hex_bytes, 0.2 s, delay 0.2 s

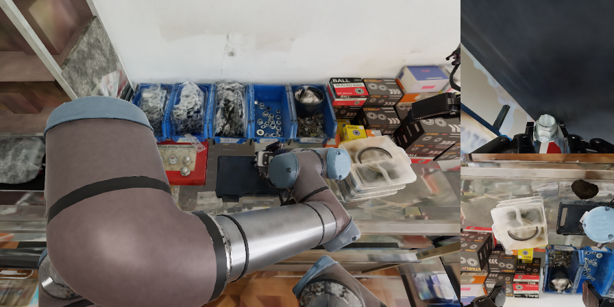R 371 332 291, 2 87 49, -100 2 -1, 87. L 84 700 423, -54 70 47, -49 20 -85, 31. Camera 765, -1 84 54, 100 1 0

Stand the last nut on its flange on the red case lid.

8008008008008008000077CA7F17D0800800800FFF
